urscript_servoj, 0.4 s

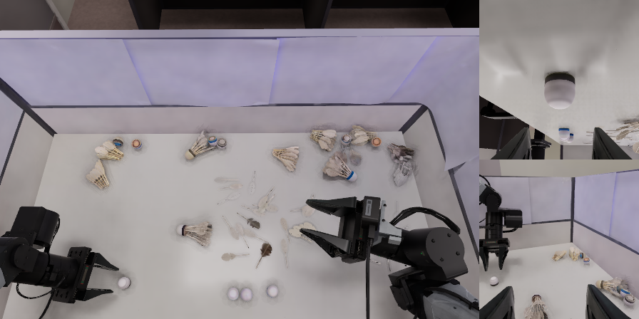R joints 17 82 25 67 -56 8, 276 -138 238, 29 95 10, 96 -29 0, 50. L joints -1 84 42 -54 36 -82, 192 268 54, -9 -59 -81, 99 -12 -2, 42. Camera 142 -10 763, 43 -1 -90, -1 -100 0
servoj([0.3009, 1.4330, 0.4338, 1.1719, -0.9691, 0.1466]) # right
rq_move(125) # right
servoj([-0.0156, 1.4597, 0.7342, -0.9448, 0.6309, -1.4358]) # left
rq_move(146) # left

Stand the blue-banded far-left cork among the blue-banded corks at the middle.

servoj([-0.0372, 1.4413, 1.0145, -1.2025, 0.4904, -1.3192]) # left
rq_move(126) # left
